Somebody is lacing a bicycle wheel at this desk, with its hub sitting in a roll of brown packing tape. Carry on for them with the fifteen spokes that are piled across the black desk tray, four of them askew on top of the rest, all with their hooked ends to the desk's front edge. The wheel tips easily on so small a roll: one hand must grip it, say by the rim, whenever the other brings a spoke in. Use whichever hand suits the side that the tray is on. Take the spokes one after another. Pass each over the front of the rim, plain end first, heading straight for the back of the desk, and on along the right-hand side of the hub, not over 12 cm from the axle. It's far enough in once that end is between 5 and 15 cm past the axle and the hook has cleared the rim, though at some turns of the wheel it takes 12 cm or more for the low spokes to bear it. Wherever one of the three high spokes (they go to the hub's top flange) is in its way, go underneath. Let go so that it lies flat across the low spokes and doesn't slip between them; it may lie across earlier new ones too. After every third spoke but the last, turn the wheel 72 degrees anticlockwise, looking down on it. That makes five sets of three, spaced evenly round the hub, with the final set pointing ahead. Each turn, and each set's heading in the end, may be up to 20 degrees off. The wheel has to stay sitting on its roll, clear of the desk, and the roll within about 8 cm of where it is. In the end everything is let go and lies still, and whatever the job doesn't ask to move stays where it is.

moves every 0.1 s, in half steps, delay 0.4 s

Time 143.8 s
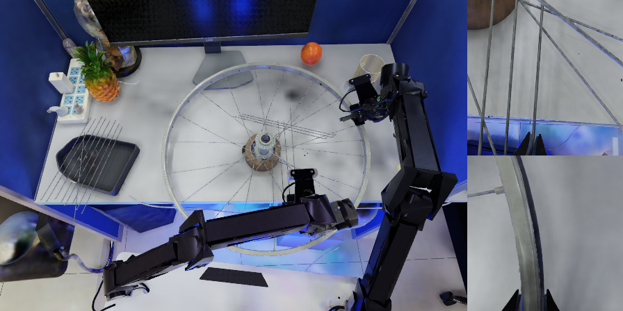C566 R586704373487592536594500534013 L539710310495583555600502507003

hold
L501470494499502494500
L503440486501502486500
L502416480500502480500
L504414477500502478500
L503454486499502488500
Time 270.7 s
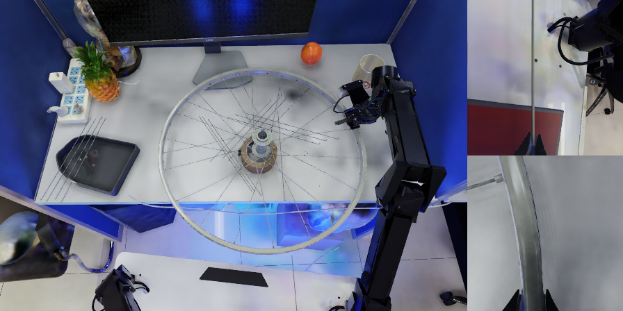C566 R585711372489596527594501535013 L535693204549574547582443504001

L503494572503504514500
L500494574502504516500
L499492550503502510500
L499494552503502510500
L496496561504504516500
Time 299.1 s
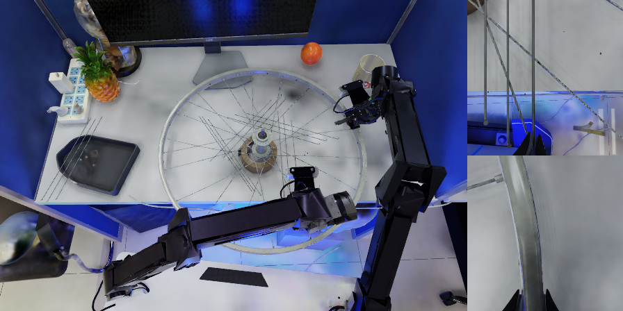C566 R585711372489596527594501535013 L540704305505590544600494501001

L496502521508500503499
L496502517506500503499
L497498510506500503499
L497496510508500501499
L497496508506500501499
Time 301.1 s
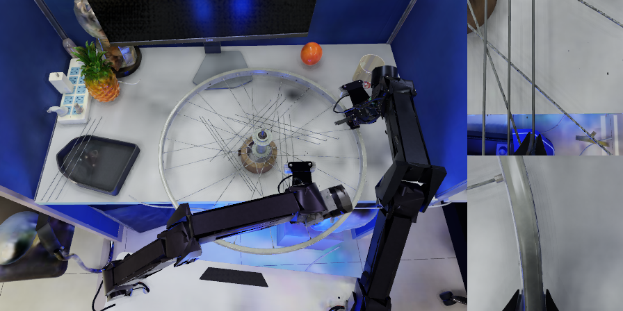C566 R585711372489596527594501535013 L540706310504588547600495501002

hold
L501478492500500496500
L501454486499500490500
L502430482500498484500
L504422477500498480500
L502456482497500488500
L501486490497500494500
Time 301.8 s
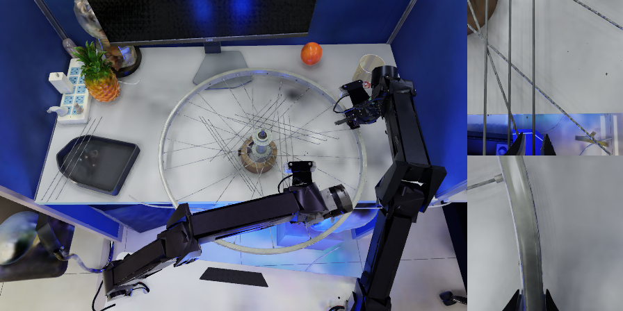C566 R585711372489596527594501535013 L540705310505588547600494500011

L499504494
hold
L502498498
L502496498
hold
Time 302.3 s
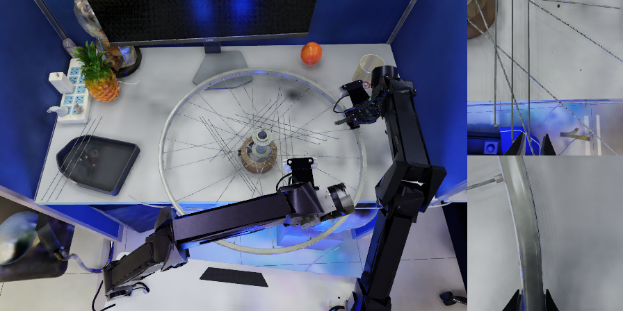C566 R585711372489596527594501535013 L540693307512587548599486500011

hold
hold
hold
R500500500500500500532 L470500501500502502500
R500500500500500500532 L440500500501502506500
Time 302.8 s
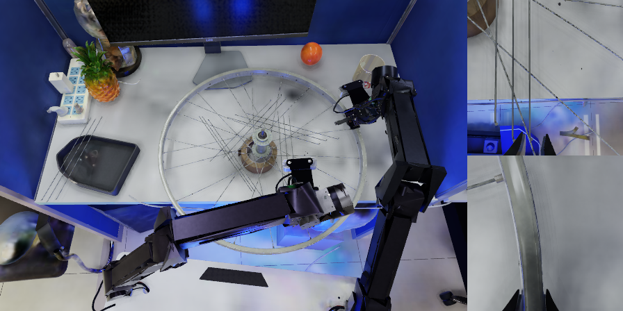C566 R585711372489596527594501535013 L540693307513587547599485501011

R502500500500502500524 L450496501
R510480501502504500505 L448496503502504504500
R514458503 L436502503503506506500
R508444503 L426500504503506506500
R504462500 L452498505
R500476480496510500500 L452500503503504506500
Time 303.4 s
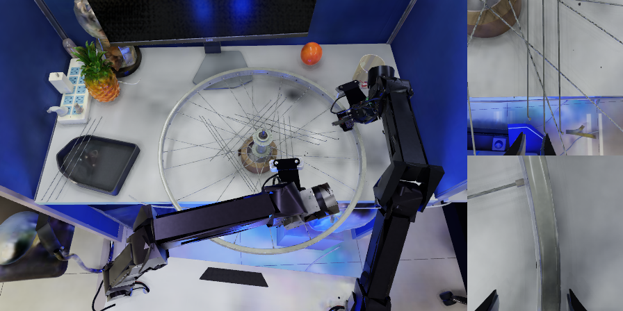C566 R583711371488596526593501537043 L531693306512588547599487500011

R497472466496516500500 L438504502503504508500
R496456460500520500500 L424500504503506508500
R498460476504516498500 L450498505503504506500
R497482472504520498500 L450500503503504506500
R494496458502526498500 L436506501503506508500
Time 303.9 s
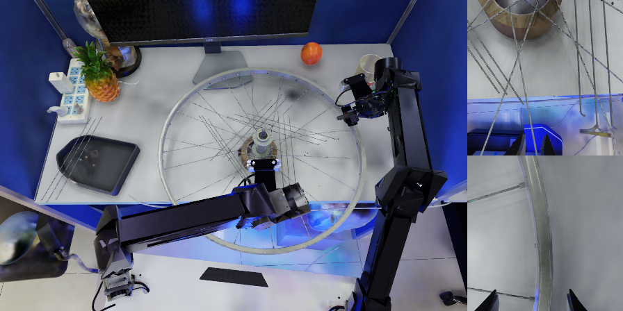C566 R583702370489596526594502535043 L516693306510588547599490497011

R491492451504530498500 L422502504503506510500
R497488472506524497500 L450502505503504506500
R499492472506524497500 L450504503501504506500
R496498460504528498500 L438504502501506508500
R493494450504530498500 L424502502501506510500
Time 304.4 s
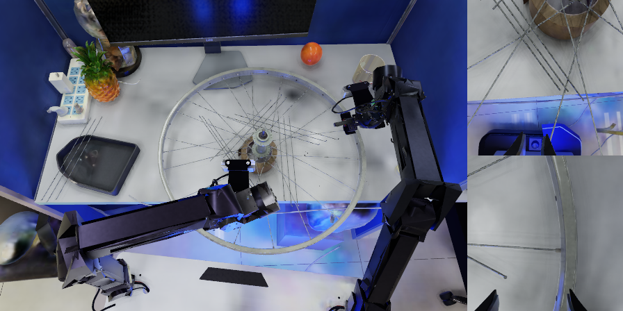C566 R580698359492596526598502521043 L500692306508587548600494495011

R495492472506524497500 L448504499501506508500
R497494470504524498500 L448506499501506508500
R496496460504528498500 L436508501501506508500
R493494448504530498500 L424506502501506510500
R497494470504524498500 L450506501501504508500
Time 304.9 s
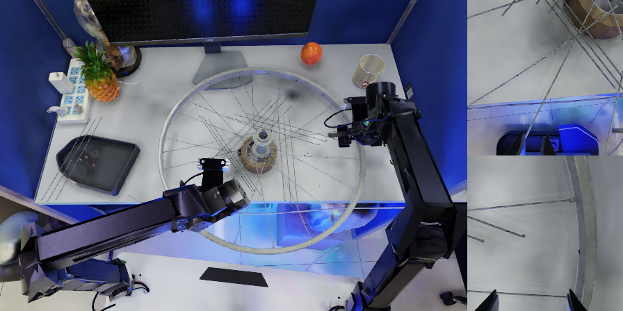C566 R577697348498596527600501505043 L485691306506587549600497493011

R497496470504524498500 L450506499499506508500
R496500458504528496500 L436508499499506510500
R491496449504530496500 L424506500501506510500
R497496468504524498500 L445508498499506508500
R499496468504526498500 L447508497499506508500
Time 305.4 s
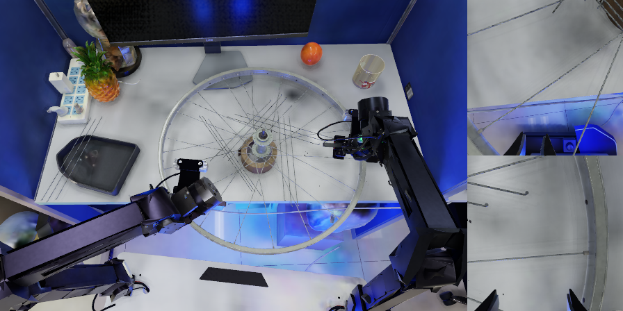C566 R574697338503596527599501488043 L471692306504587550600501490011

R495498456502528498500 L436510499499508510500
R493496448502530498500 L426508500499508512500
R498498464502524498500 L450508499497508510500
R500500462502526496500 L449508497497508508500
R497500454502528496500 L436510499497508508500
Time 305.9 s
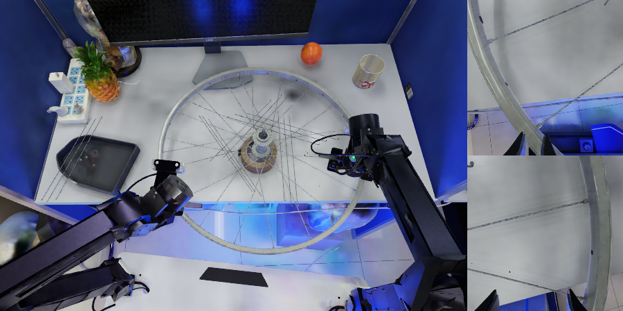C566 R571697327508596527596500471043 L456692306502586551599504489011

R492498446502532496500 L426508500499508510500
R498498464502526496500 L452510499497508508500
R500500462502526496500 L454508499497510508500
R497500454502528496500 L440510500499510508500
R494500444502532496500 L430510501499510508500
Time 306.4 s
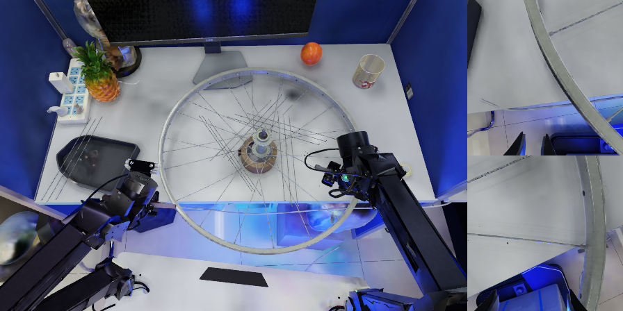C566 R567696315513596525589500455043 L440692307499586552599509487011

R500500462502526496500 L456508503499510506500
R502498462502526496500 L456508503499512506500
R497498454502528496500 L442510504501512506500
R494500444502532496500 L430510505501512506500
R500500462501526494500 L456506507500512504500
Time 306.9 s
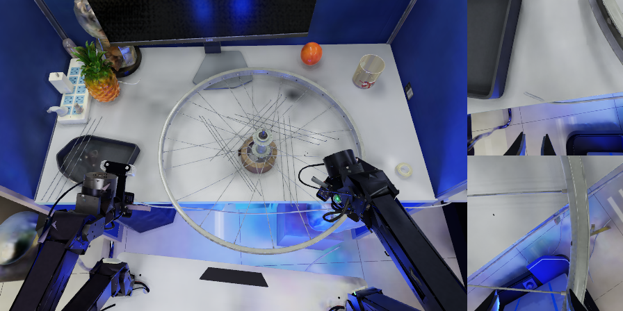C566 R564696304517596522580499440043 L425694306496585552598514485011

R502500466501524494500 L458506506501514506500
R500500462503524494500 L444510506500512504500
R499498456502526496500 L430512507501512506500
R505498471502522496500 L457508509502512504500
R509500489503514494500 L455508511504512504500
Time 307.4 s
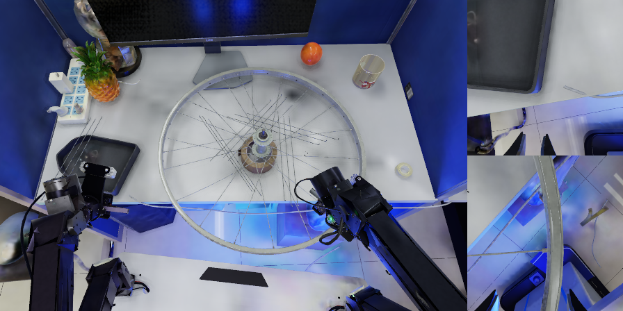C566 R561696294521596519569499428043 L411695306493585553597518483011

R510500499503508494500 L441510510504510504500
R510498503503504494500 L429512511503510506500
R510498503501504494500 L453506511505510506500
R510498503501504494500 L453508513505510506500
R511498505504502496500 L443516512505510506500
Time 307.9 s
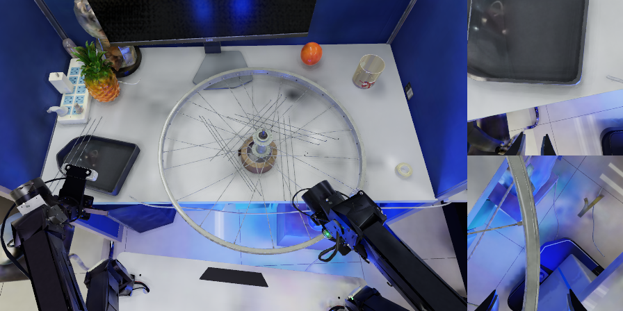C566 R559696287523596516560499420043 L396698306492585552596521480011

R507498505 L437518513505510506500
R502498504 L451512513505510506500
L463514514504508504500
L471516513504506502500
L477516510504506502500
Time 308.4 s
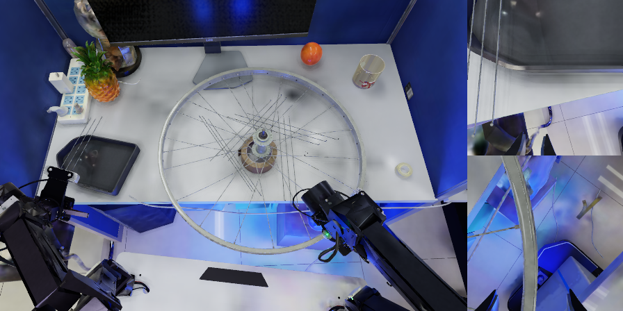C566 R560696287525595517560498420043 L382702306490584553594525477011

L481512510504506502500
L485512510504506502500
L487512509504504500500
L489510509
L491512507
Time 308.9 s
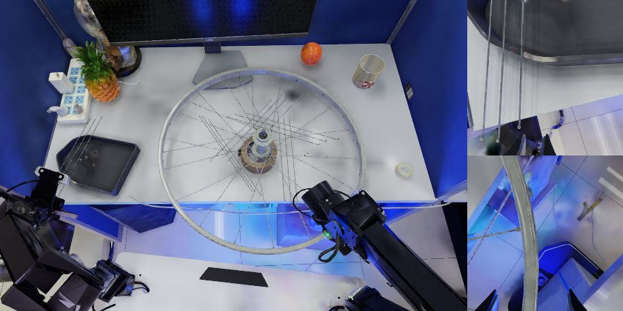C566 R560696287526595517559499420043 L374706308489584554593528475011

L491510507504504500500
L493506507504504500500
L499504508
L503504506
L503502506
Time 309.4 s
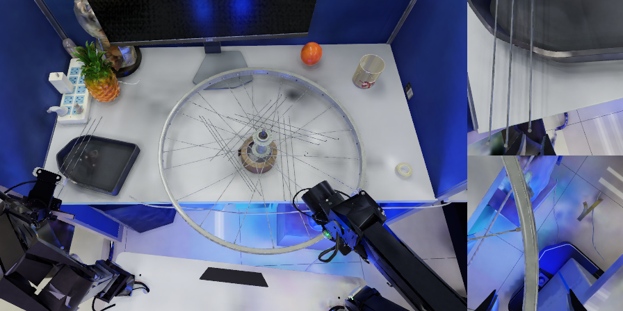C566 R560696287526595517559499420043 L370708308488583554592530474011

L505504506
L505504506
L502502504
hold
hold
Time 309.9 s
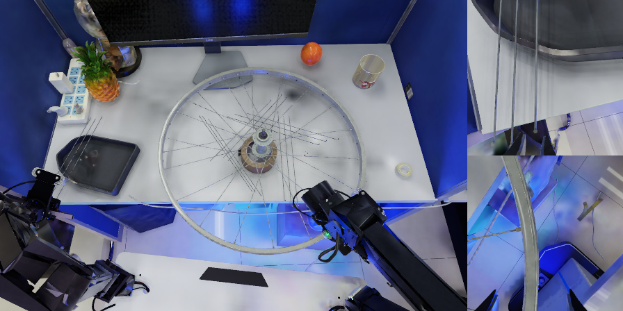C566 R560696287526595517559499420043 L369709309488583555592530474011

hold
hold
R500520500 L499510512
R500534502 L500520522
R498536504 L498522524
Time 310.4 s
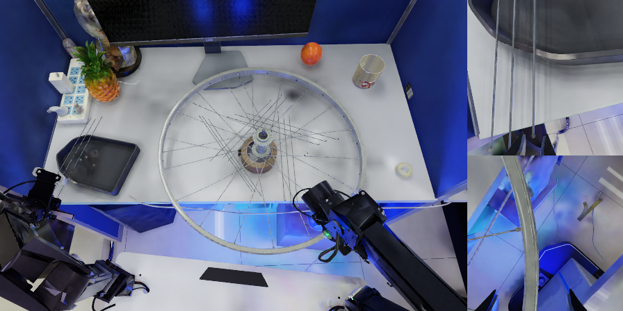C566 R560696287526595517559499420043 L370709309490582556592530473011

R496520504 L495512513
R496518502 L495510511
R498518500 L497512510
R498520500 L497514510
R498516502 L497512508
R498516502 L497510508
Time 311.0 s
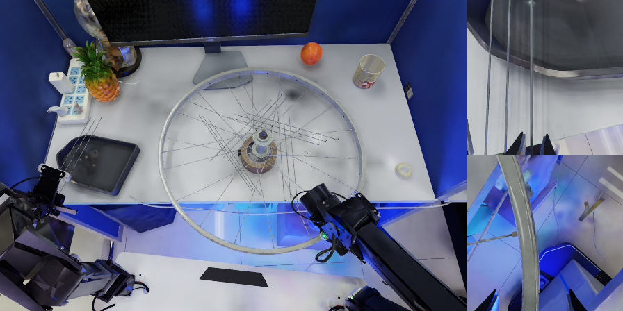C566 R560702287526595517559499419043 L370712314491582557591530472011

R500516502 L497510508
R500516500 L497510508
R498510500 L496508504
R498504500 L496504500
L498502498
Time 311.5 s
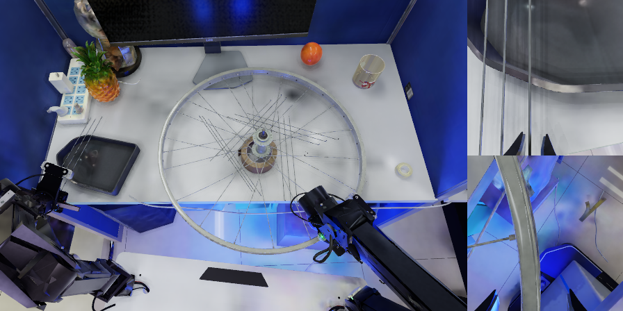C566 R560706288526595517559499419043 L370715316491582557591530472011

hold
L498502498
L498502498
hold
hold
hold
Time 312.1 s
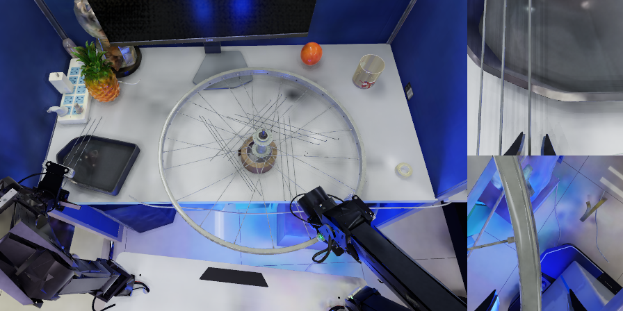C566 R560707288526595518559499419043 L370716317491582556591530472011

hold
R500500500498500500460 L500500500500500500489
R500502500498500500460 L500500500500500500489
R498500500500500500472
R500500498500500500489
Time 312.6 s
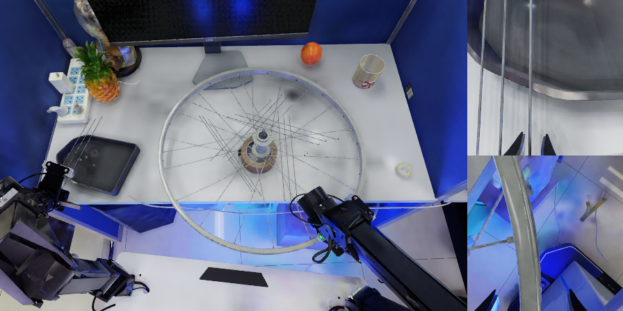C566 R560707288526595517559499419043 L370716317490582556592530473011

R500500498500500500488
R500500498498500500488
L500484498
L500468500
R511498507500494500490 L509446493
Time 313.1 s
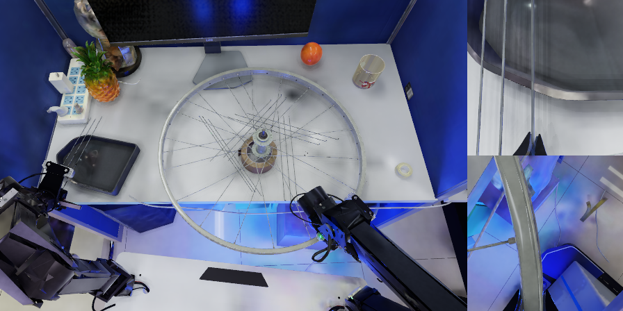C566 R560708288526595518559499419012 L370716317490582556592530473001

R520496514500490500490 L520436482
R531494525500482500490 L516458484
R537494530498478500490 L509486491
R542496540498472500490 L504500498
R543498546498470502490
R542500552498466502490
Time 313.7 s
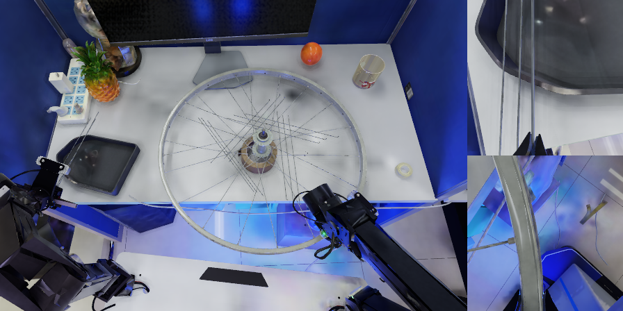C566 R563707290525595518561499421012 L371706316489582556591531473001

R538500556500464502490
R534500561500464502490
R533500563500464502490
R527500566500462502490
R523500566500462504490
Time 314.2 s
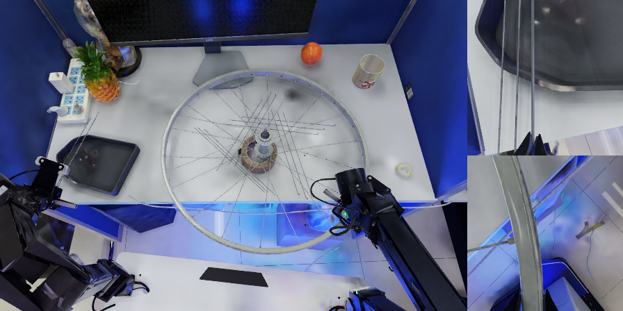C566 R574706300522595521575498434012 L372706315490583555592530473001

R517500569500462504490
R513500569500462504490
R509500569501462506490
R505502570501460506490
R499502570499460506490
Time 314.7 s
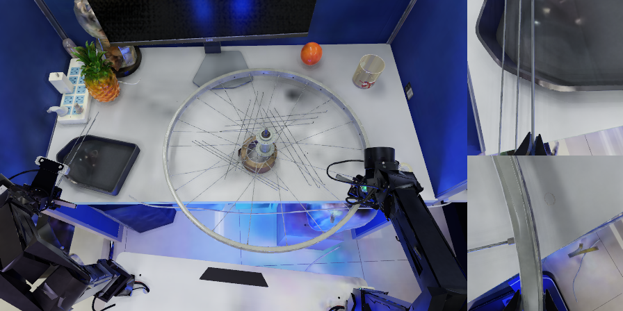C566 R584706314517595525588497452012 L372705315490583555592530473001

R497500571499460506490
R493502569499460506490
R489502566499462506490
R485502566499462506490
R483502566499462506490
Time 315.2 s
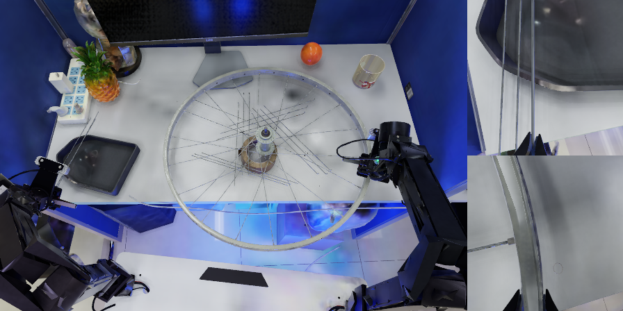C566 R590706331511595528596497474012 L372705315490583555592530473001

R479502565497462508490
R477500565497462506490
R472500563497462506490
R470500555499464506490
R471500533499472506490
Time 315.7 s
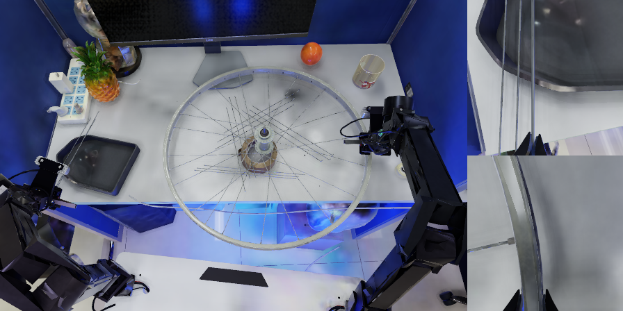C566 R592706349504595530600497497012 L372705315490582556592530473001

R470500525497474506490
R471502527497474506490
R470502523499476506490
R472502517499478506490
R475502511499482506490
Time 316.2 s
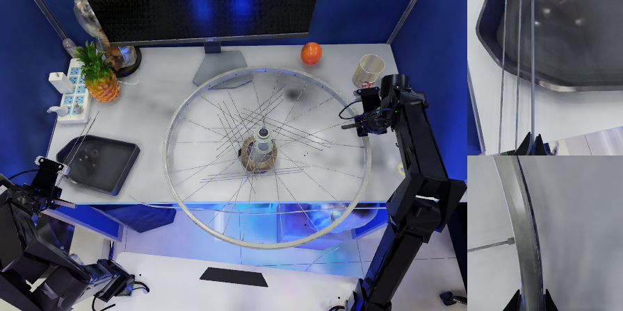C566 R590706363498596530599497516012 L372705315490582556592530473001

R475502509499482506490
R477500508499482506490
R475500511499482506490
R475500511499482506490
R477500510498482504490
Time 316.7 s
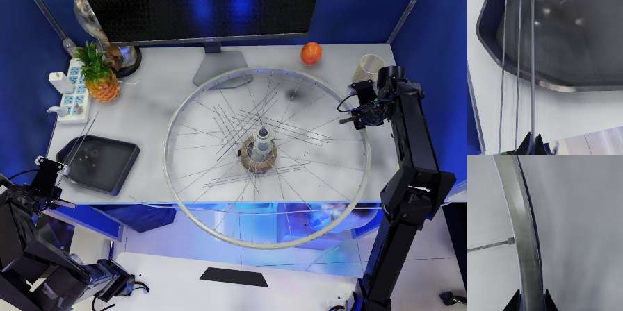C566 R589706369495596529597498524012 L372705315490582556592530473001

R478500504499484506490
R482500498499488506490
R481500496499488506490
R481500496501490506490
R483498496500490504490
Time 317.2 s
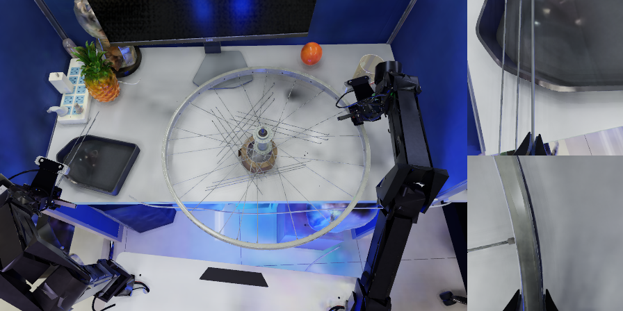C566 R587707372493596528596498529012 L372705315490582556592530473001

R483498496498490504490
R483496496500490504490
R486498497500492504490
R487500495498494504490
R490498497
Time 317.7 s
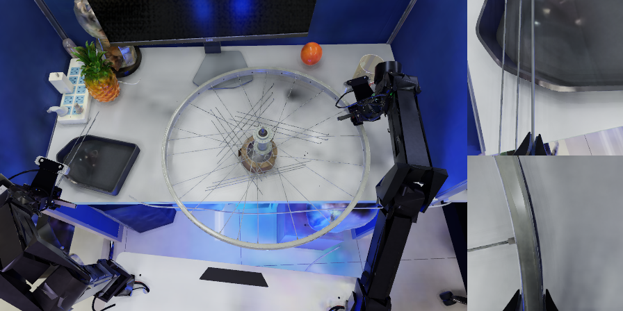C566 R587707373493596528595499530012 L372705315490582556592530473001

R492498497
R492500497
R494500497
R494500499
R496500498
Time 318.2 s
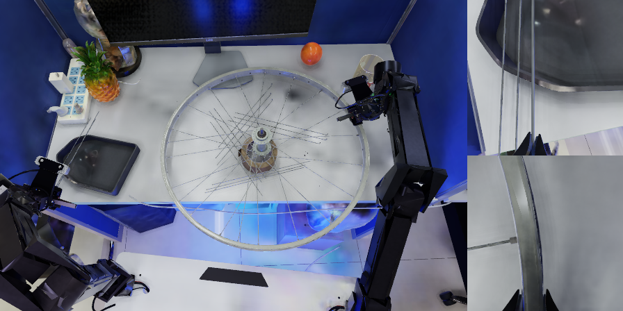C566 R586707373492596528594498533013 L372705315490582556592530473001

R496500498
R496500498
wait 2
L529494493499498494499
L557486486497496488499
L553488485497496488499
L554492482495494488499
L564490479495494486499
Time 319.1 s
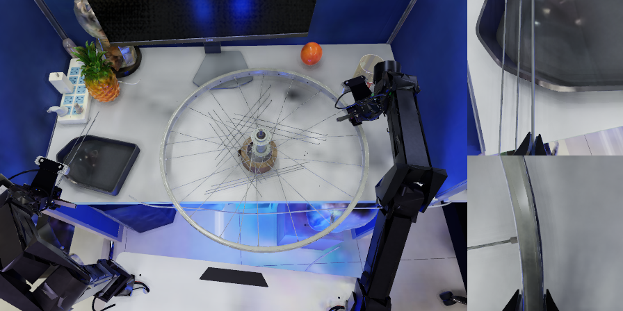C566 R585706372490596527594499534013 L373705315490582556592529473001

L572488476494492484499
L548496481495492488499
L548496481495492488499
L558492478495492488499
L572488474492492485499
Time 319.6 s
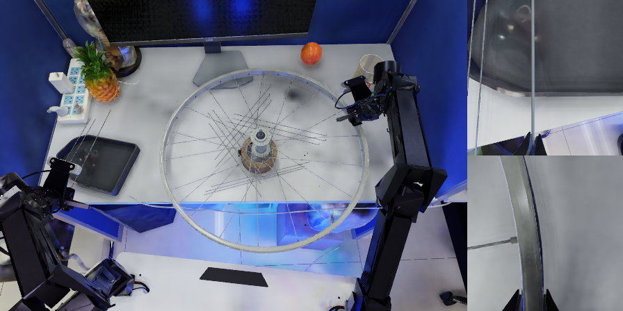C566 R585707372490596527594500534013 L387700312496583555594521474001

L546496479493492489499
L544496479493492489499
L556490478495492488499
L570486475495492486499
L542494480493492491499
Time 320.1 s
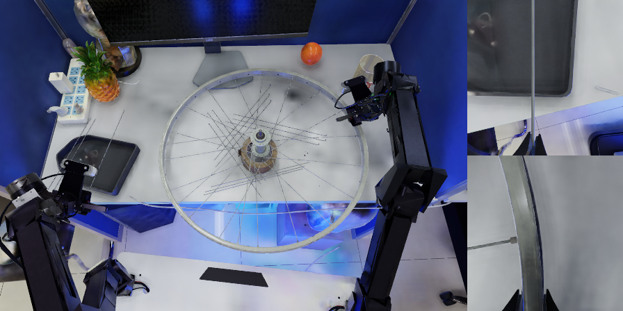C566 R585707372490596527594501534013 L401697308503585553597511477001

L540494480493490491499
L554488478495490490499
L566484473495490488499
L538490482495490492499
L536490482495488492499
